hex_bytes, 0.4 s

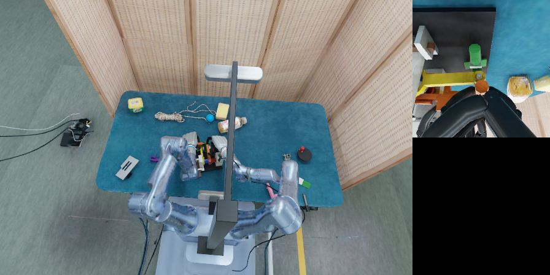R 33 1193 569, -82 56 -11, -16 -4 99, 49, tips -35 94 119, -52 132 136, -52 87 95, -55 85 65, -70 83 53. L -18 1216 608, 69 71 15, -19 -3 98, 16, tips 19 102 110, 43 112 135, 38 76 82, 48 74 63, 62 70 51. Camera 1297, 2 88 47, 100 -2 0

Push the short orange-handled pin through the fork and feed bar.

800800800800800800FE48008008008008008008008008008008008008008008007D17FC82E800800800FFF800800800800800800800800800800800800800800800
